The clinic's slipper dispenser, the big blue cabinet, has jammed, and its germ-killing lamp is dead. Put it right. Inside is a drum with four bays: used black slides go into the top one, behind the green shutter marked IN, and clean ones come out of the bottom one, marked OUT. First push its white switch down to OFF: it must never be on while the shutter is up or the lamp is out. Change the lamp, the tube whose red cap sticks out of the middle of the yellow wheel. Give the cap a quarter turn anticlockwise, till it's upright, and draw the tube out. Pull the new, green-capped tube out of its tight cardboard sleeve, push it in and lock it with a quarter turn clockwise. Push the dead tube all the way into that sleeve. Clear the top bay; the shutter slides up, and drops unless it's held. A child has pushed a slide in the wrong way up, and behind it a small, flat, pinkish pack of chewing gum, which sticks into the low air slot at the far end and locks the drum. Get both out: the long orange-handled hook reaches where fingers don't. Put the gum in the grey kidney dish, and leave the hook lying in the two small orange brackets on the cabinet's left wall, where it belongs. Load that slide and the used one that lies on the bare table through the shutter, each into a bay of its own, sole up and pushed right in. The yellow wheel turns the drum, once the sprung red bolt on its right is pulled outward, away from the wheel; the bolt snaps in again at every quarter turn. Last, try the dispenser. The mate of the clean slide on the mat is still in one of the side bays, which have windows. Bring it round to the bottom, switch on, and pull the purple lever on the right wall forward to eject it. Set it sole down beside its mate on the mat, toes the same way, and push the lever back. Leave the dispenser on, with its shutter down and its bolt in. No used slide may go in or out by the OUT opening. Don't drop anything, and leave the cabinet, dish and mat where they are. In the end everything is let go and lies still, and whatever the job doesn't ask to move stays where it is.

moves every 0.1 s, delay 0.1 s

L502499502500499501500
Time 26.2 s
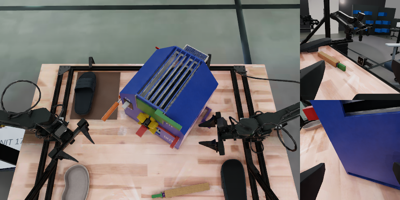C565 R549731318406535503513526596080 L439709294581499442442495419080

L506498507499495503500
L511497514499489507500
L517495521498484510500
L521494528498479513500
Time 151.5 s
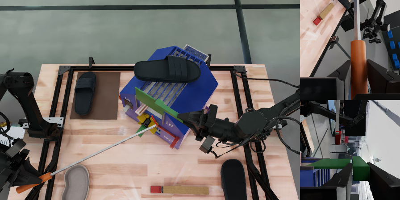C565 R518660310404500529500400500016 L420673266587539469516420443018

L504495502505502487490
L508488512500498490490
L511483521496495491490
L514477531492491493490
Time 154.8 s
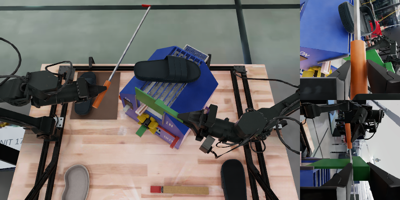C565 R518660310404500529500400500016 L461673340587538532547418469018

L491578526508505520490
L487569521505505517490
L486558517503505514490
L487542511502504509490
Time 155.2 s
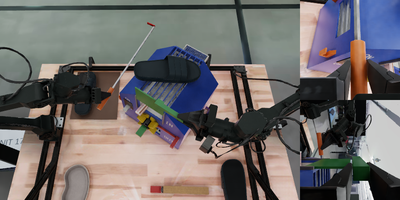C565 R518660310404500529500400500016 L456702350577556530563434459018

L492524505501503505490
L497509501
hold
hold
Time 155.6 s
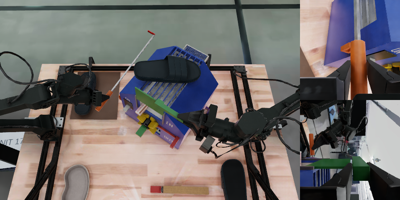C565 R518660310404500529500400500016 L454708351576559528565437457018

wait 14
L503504498498501499490
L507508494497502499490
L508510494497502499490
L508511493497503499490
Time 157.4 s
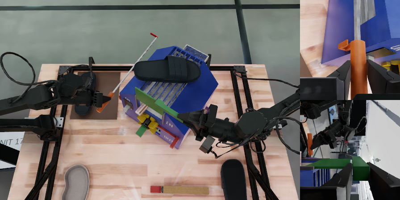C565 R518660310404500529500400500016 L456710349577558525563435457018

L508511494497503498490
L509510493497503498490
L506512495
L503514498
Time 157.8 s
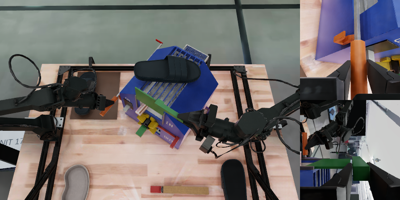C565 R518660310404500529500400500016 L459714346580557520560432457018

L501516500
L501516500
L502516500
L502516500
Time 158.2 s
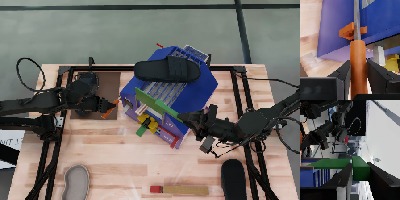C565 R518660310404500529500400500016 L460720346579557520560432457018

L501510500
L500505500499500501519
L500502500499500500519
L500501500500500500515
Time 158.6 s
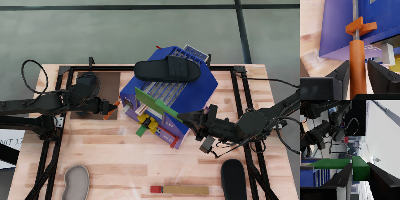C565 R518660310404500529500400500016 L460723346579558520560432458033

hold
hold
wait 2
L489486494
L478470487
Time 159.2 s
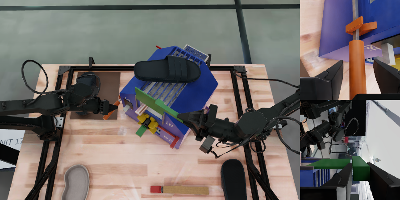C565 R518660310404500529500400500016 L459720346580556520559432457035

L487458480499500500509
L502455477499500500509
L510451475499500499506
L509453475
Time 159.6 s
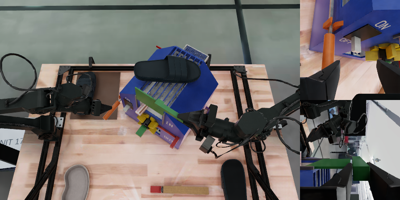C565 R518660310404500529500400500016 L457703337580557519559432457043

L505473486
L502491496
L500502500
hold
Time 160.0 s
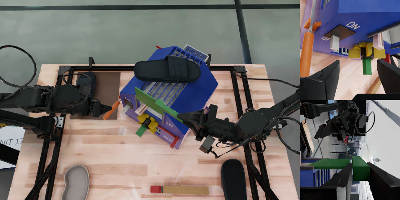C565 R518660310404500529500400500016 L459696333580557520560432458044

hold
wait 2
L501501501501499502500
L506500502504499505500
L513499502508498509500
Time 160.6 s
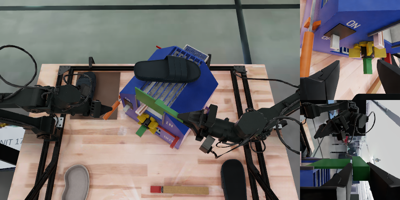C565 R518660310404500529500400500016 L459696333578559521562435457044

L519499503513498512500
L524499502517498514500
L528500499520499516500
L531500495521500516500
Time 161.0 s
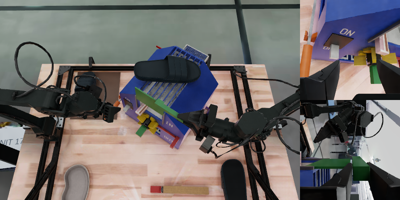C565 R518660310404500529500400500016 L469696334565566537573458446044

L531501492522501515500
L529502490522501514500
L525502488520501512500
L520502489516501509500
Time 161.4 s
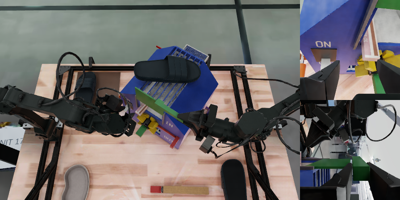C565 R518660310404500529500400500016 L480697330553564555577491436044

L512501493510501505500
L505500497504501502500
hold
hold
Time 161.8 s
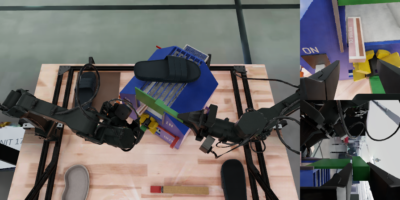C565 R518660310404500529500400500016 L483697328551561560576501435044

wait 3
L503503504500499500500
L506507507500498500500
L508510509500497500500
L508511509
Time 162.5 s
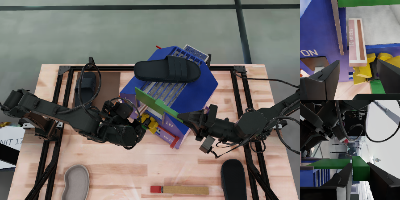C565 R518660310404500529500400500016 L485699330550561561577500437044

L508510510500497500500
L508509509
L504506505500499501467
L501502502500499501467
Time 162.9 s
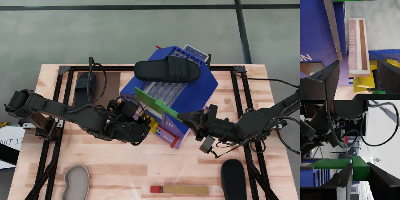C565 R518660310404500529500400500016 L488702333548561563579500439033

L500501499500500501478
L500501500500500500487
L500501500500500500488
L500501500500500500488
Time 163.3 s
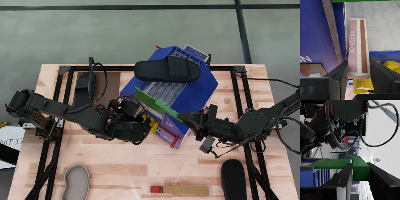C565 R518660310404500529500400500016 L488702333548561563579500439024

L492490485499502499490
L483479471498504498490
L479472463496506495490
L477474465495507494490
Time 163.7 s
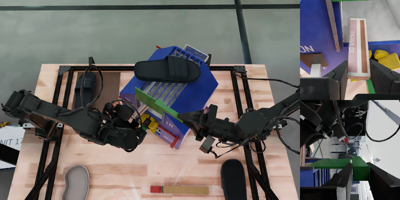C565 R518660310404500529500400500016 L483696324553562558576496435024

L478475466495507494490
L477474466495507495490
L486485479497505497490
L495495493
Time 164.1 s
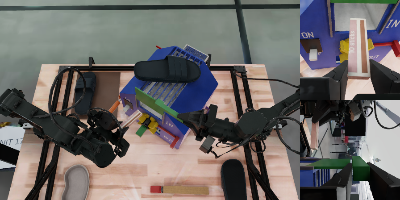C565 R518660310404500529500400500016 L474686312562561549569486429024

hold
hold
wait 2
L500504498500502502490
L500507496501504504490
